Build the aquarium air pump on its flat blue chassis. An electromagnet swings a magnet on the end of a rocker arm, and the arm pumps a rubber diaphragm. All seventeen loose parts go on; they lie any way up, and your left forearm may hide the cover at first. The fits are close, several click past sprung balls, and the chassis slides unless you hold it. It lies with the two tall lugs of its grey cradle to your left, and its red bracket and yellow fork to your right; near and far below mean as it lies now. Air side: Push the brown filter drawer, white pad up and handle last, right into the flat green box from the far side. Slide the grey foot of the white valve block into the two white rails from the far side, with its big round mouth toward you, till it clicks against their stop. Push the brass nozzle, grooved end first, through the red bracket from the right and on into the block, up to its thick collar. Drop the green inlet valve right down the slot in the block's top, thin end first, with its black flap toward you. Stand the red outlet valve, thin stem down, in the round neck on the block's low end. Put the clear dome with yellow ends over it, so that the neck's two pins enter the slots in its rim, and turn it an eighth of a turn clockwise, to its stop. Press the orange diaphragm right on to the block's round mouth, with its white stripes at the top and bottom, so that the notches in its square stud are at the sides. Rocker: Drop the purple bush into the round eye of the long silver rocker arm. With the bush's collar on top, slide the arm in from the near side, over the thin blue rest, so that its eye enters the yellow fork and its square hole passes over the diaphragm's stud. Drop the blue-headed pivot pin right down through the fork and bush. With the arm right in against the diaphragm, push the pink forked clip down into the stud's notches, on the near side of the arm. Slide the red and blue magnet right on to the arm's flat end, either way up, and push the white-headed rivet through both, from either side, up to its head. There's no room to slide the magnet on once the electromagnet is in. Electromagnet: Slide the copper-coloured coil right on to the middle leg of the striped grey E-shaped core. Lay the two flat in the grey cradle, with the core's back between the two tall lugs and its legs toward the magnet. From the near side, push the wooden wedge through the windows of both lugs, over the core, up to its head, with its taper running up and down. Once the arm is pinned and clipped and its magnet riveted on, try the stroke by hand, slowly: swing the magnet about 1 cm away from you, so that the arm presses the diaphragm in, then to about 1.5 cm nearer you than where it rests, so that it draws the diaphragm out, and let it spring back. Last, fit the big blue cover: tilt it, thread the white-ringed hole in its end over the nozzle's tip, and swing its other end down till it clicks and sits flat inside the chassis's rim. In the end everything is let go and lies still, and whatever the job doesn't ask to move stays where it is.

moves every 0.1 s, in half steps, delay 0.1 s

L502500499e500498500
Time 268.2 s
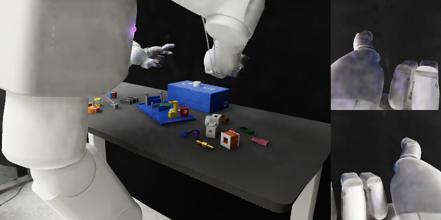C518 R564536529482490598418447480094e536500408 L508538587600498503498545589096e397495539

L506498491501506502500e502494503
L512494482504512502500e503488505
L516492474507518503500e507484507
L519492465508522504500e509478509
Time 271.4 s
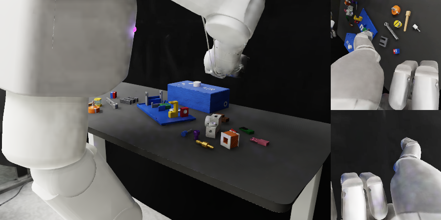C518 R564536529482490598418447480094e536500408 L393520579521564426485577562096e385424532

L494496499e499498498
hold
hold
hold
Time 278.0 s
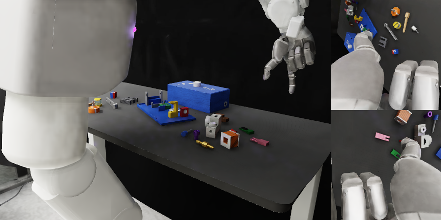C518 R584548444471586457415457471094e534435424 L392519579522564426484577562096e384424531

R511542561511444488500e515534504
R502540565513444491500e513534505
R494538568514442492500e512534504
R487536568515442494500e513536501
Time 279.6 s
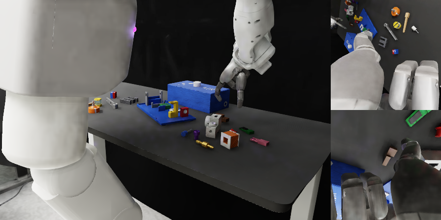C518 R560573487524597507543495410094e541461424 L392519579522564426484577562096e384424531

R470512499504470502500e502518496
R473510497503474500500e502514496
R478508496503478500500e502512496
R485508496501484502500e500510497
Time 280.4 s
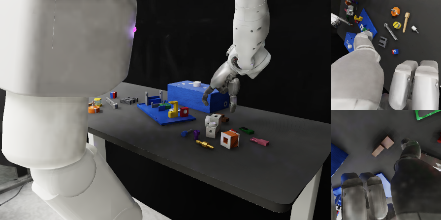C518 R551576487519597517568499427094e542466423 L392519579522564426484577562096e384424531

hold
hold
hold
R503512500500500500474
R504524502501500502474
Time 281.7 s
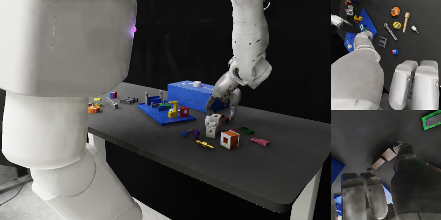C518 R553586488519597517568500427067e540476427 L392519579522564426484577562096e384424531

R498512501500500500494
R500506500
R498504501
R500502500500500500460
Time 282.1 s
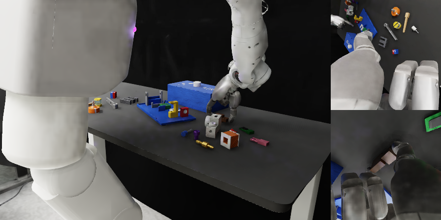C518 R553588488519597517568500427063e540477428 L392519579522564426484577562096e384424531

R497500500500498500460
R500500500500500500460
R500500500500500500460
R500500500500500500460
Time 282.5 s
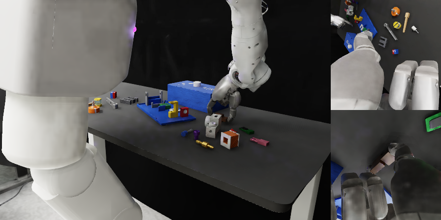C518 R553588488519597517568500427051e540477428 L392519579522564426484577562096e384424531

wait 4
R500490500
R500478500
R502474499
R502472499
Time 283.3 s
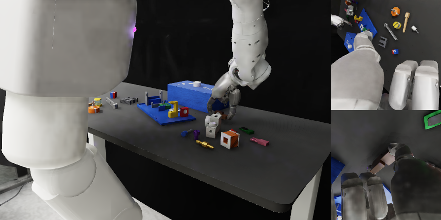C518 R552585488519597517568500427051e540475427 L392519579522564426484577562096e384424531

R502472499
R503482500
R503482500
R502476499
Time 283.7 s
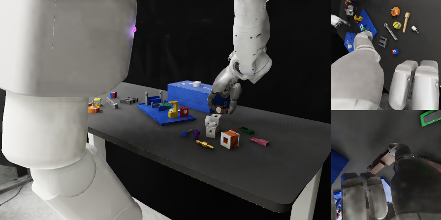C518 R553580488519597517568500427051e541471425 L392519579522564426484577562096e384424531

R502484499
hold
hold
hold
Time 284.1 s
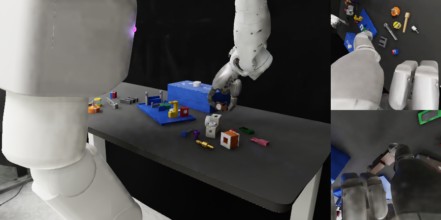C518 R553577488519597517568500427051e541468425 L392519579522564426484577562096e384424531

R492496513502504503490e500500503
R467484555510516508490e497500510
R435468602519530516490e494498519
R408450630522540524490e491496526
R390436639520548528490e489494530
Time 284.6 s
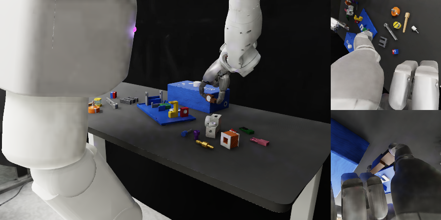C518 R542572504513596524553514417051e540468427 L392519579522564426484577562096e384424531

R377426631514550534490e487494534
R366424612505548535490e485494535
R359430582495544535490e484494536
R361436549487536531490e484492533
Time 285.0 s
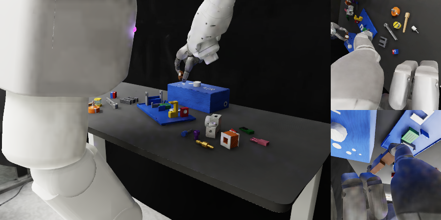C518 R514556531499596529512529405051e538467434 L392519579522564426484577562096e384424531

R370446523483526524490e484494529
R387456503481516518490e486496525
R414468492482510513490e488496518
R450482491490504507490e494498512
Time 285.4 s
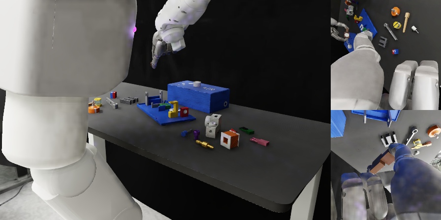C518 R488545535486598517490516402051e535466440 L392519579522564426484577562096e384424531

R482494495e498498504
hold
hold
hold
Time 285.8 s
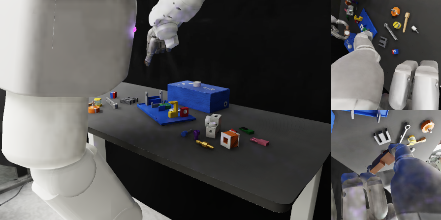C518 R484543534485598515489513401051e534465441 L392519579522564426484577562096e385424531

hold
L507504500e503500500
L529514499503498493500e501502502
L555526498505496487500e501504504
L578536496506494484500e500508507
L597540493508490480500e500510507
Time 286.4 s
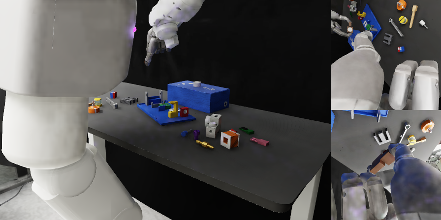C518 R484543534484598515489513401051e534465441 L401523578528564428488576563096e385425532

L613540487506484477500e499512508
L624538481503478476500e497514510
L625534473499472478500e498516511
L624528464493468483500e500516510
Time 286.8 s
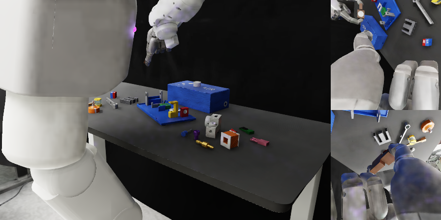C518 R484543534484598515489513401051e534465441 L427532575550559437492576565096e385427534

L617524454486464488500e498516511
L605520444481462494500e497516510
L589514432474462498500e496514508
L574510424470466502500e497514507
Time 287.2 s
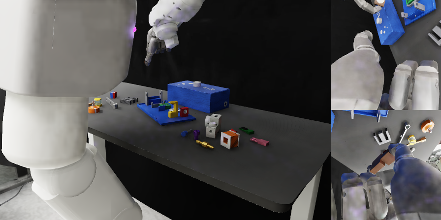C518 R484543534484598515489513401051e534465441 L453536564571548448481584551096e384431536

L560508419467470506500e497514507
L547504418467474509500e497512507
L532500421468480510500e496510505
L522500431474486511500e498508504
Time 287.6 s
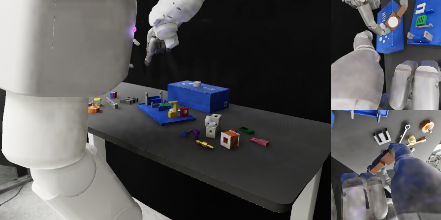C518 R484543534484598515489513401051e534465441 L465537546580539454469592524096e384433537

L515498448480490509500e498506504
L505498469489494505500e498504501
L500500490e498502501
hold
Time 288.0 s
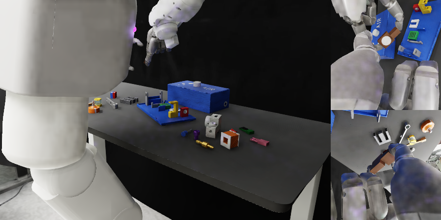C518 R484543534484598515489513401051e534465441 L468537537581538455462592510096e383435538

hold
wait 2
L500500500500500500460
L500500500500500500460
L500500500500500500460
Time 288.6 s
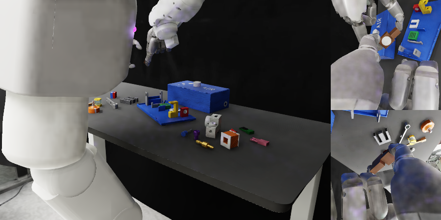C518 R484543534484598515489513401051e534465441 L468537537581538455462592510061e383435538

L500500500500500500473
L500500500500500500491
hold
hold
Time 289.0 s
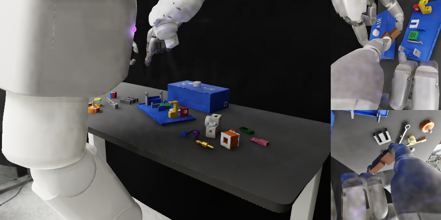C518 R484543534484598515489513401051e534465441 L468537537581538455462592510026e383435538

hold
L503502498
L505502497
L513506494
L519508492
L518510490
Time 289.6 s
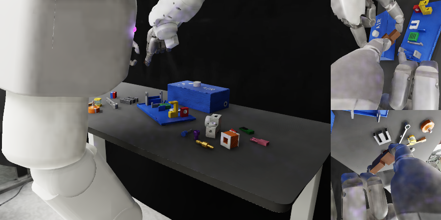C518 R484543534484598515489513401051e534465441 L470538536581538455462592510026e385435538

L516508491499500498500
L514508492
L513506494
L507504495
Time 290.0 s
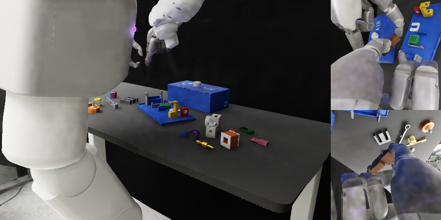C518 R484543534484598515489513401051e534465441 L473540534581537454463592510026e388437539

L508502497
L509504496
L509504496
L509504496
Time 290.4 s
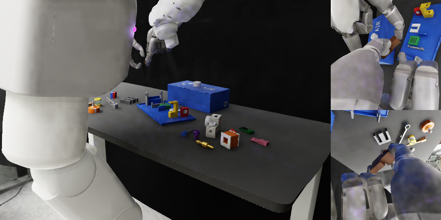C518 R484543534484598515489513401051e534465441 L475541533581537454463592510026e390438540

L509504496
L507504495
L505502497
L506502498
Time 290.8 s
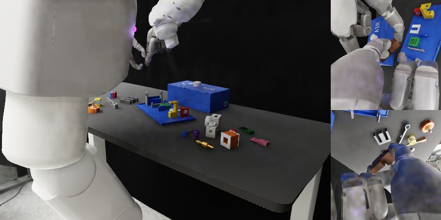C518 R484543534484598515489513401051e534465441 L476541532581537454463592510026e392438540

L506502498
L506502498
L508502497
L507502495
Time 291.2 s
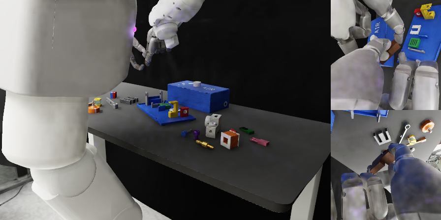C518 R484543534484598515489513401051e534465441 L478542531581537454463592510026e393439540

L505502497
L506502498
L506502498
L506502498
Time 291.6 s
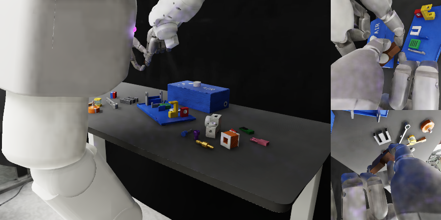C518 R484543534484598515489513401051e534465441 L479542531581537454463592510026e394439540

L506502498
L503502498500498500475
L500500500500498500475
L500500500499500498493
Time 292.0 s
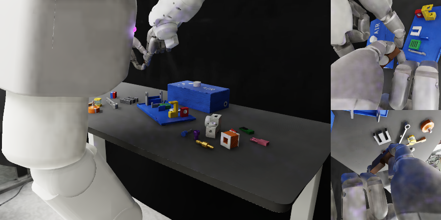C518 R484543534484598515489513401051e534465441 L480543530581537455463592509010e395440540

L500500500499500498493
L500500500500500500493
hold
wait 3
R500500500500500500517
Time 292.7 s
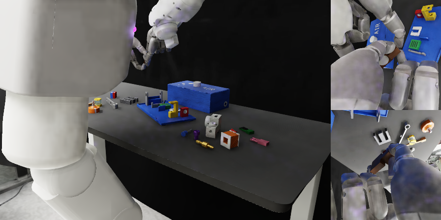C518 R484543534484598515489513401051e534465441 L480543530581537455463592509010e395440540

R500500500500500500517
R500500500500500500512
hold
hold
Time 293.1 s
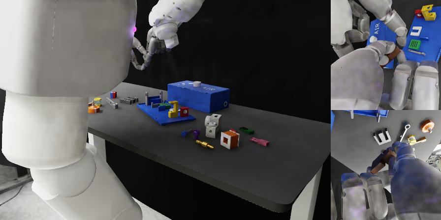C518 R484543534484598515489513401062e534465441 L479543530581537455463592509010e395440540

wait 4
R502492499
R503482498
R503476498
R503474498
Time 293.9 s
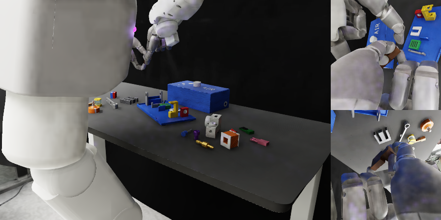C518 R484540534485598515489513401062e535463440 L479543530581537455463592509010e395440540

R504472495
R504472495
R503484498
R503484498
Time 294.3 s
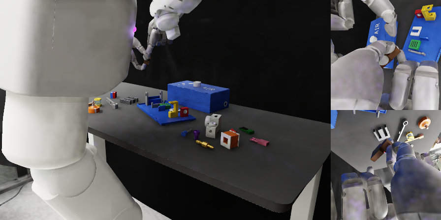C518 R485535533485598515489513401062e535461438 L479543530581537455463592509010e395440540

R502476496
R502476496
R500490497
hold
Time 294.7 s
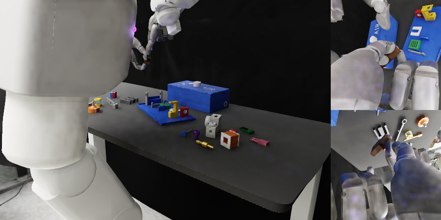C518 R486531532485598515489513401062e536458436 L479543530581537455463592509010e395440540

hold
hold
R521494488e506488484
R573478458498500497500e520462442
R618456424498502494500e528442394
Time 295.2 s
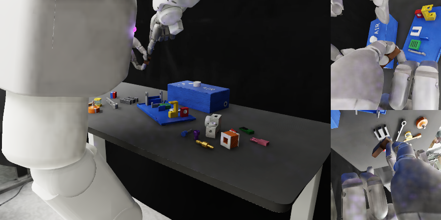C518 R490530529485598514489512401062e537456432 L479543530581537455463592509010e395440540

R621442405e523440369
R590442410502502503500e510456375
R549460441505502507500e503478417
R518484480e500494468
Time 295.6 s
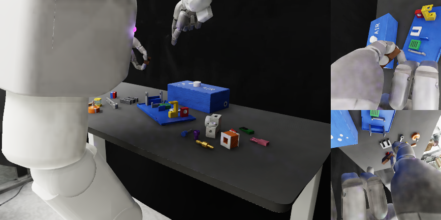C518 R511520511485598514489512401062e541446410 L479543530581537455463592509010e395440540

R503496498
hold
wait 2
L500500500501502502493e500500500
L498504497507508503493e503500500
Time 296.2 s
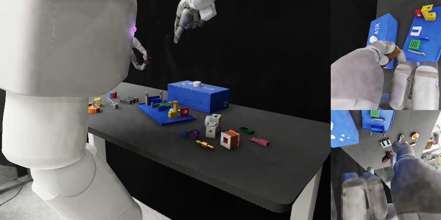C518 R512519510484598515488513402062e541445406 L480543530581537454463592509010e395440540

L494508492514516502493e503502500
L495510489521522505493e503504500
L493512490526526506493e504506502
L494512492531528505493e504506502
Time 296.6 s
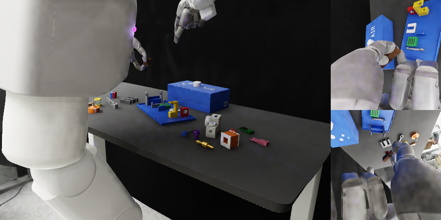C518 R512519510484598515488513402062e541445406 L479544529573546449463589526010e396440541

L499510496534530503493e504506502
L506504501536530502493e506506501
L511500505538530498493e506506501
L515494507538528495493e504506502
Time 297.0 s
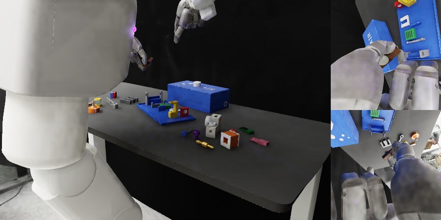C518 R512519510484598515488513402062e541445406 L479546528560561448471577557009e396441541

L519488506537524494493e504506502
L523484506533522491493e504506502
L525482504530520491493e504504502
L522484504525516490493e503504500
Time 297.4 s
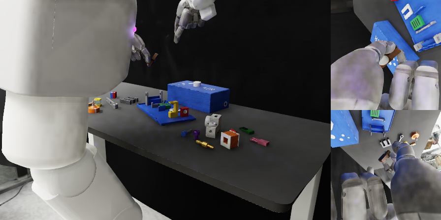C518 R512519510484598515488513402062e541445406 L484543530555571456488559580009e397442541

L516486501517510493493e503502500
L510490500511506495493e503502500
L504496499e500502500
hold
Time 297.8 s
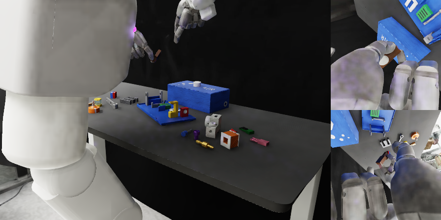C518 R512519510484598515488513402062e541445406 L487540530556573460497550586009e398443541

hold
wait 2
L502500503e502500499
L507500510504502499493e504502499
L513502515509506496493e508504501
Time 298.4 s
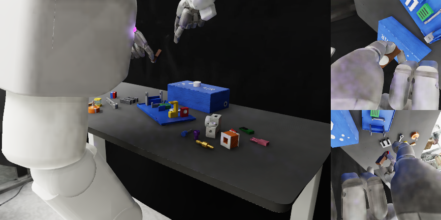C518 R512519510484598515488513402062e541445406 L487540530556573460497549587009e398443541

L519502521515510494493e513506501
L526500526520512493493e516506501
L532498529523516491493e517508500
L536498531526520489493e522510499
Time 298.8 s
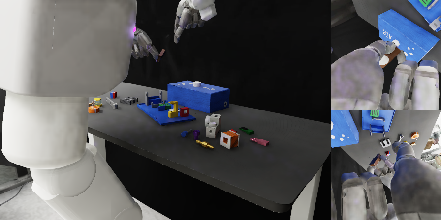C518 R512519510484598515488513402062e541445406 L492540536556575466507537593009e401445542

L539498531529522489493e524512500
L544498528532524490493e527514500
L546498524534528489493e530518498
L548500520537532486493e532518497
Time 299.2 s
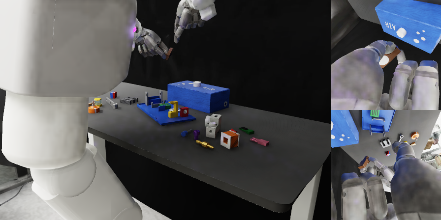C518 R512519510484598515488513402062e541445406 L501539543557578474526513596009e406447541

L549502514538536488493e534522496
L547502504539538490493e534522496
L545506495540542491493e534524493
L545512488541544493493e536526492
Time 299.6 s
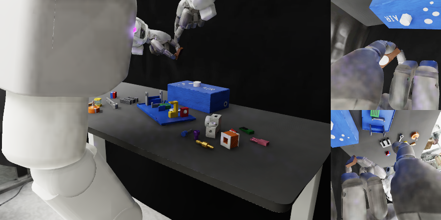C518 R512519510484598515488513402062e541445406 L512539545558579481552481583009e413452541

L541516481541546493493e536528492
L535522473543550495493e535530490
L529528468542550497493e535530487
L524534464540550498493e534530486
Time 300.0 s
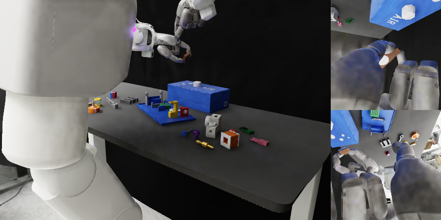C518 R512519510484598515488513402062e541445406 L520543541556582487576456548009e421458539

L517540461540552498493e534532486
L510546459540552501493e533534484
L505550462539552504493e530532484
L499554467538552505493e529532482
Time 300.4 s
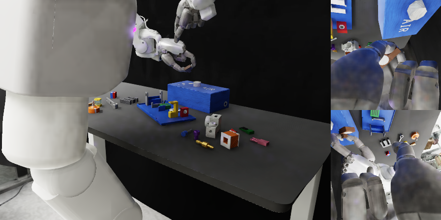C518 R512519510484598515488513402062e541445406 L523552533552585492585448499009e428465535

L492556471536548506493e526532482
L490556475537546508493e525530480
L486554480536546509493e523528481
L485552486533542509493e521528481
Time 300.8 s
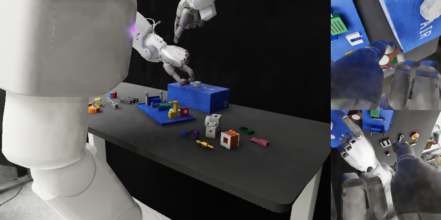C518 R512519510484598515488513402062e541445406 L521566528545589501577462448009e434472531

L484550492530538508493e521526481
L485546496529536509493e518524480
L486540500527532508493e515522482
L487534502525528507493e511518485
